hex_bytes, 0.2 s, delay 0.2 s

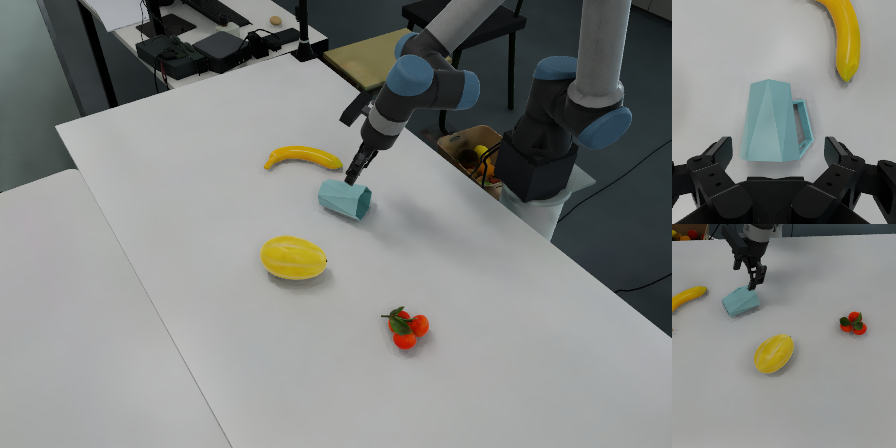R 51 833 1030, -31 93 18, 47 -1 88, 85. Camera 955, 0 70 72, 100 0 0

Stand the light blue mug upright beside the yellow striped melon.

80480C8038037FE7F9003
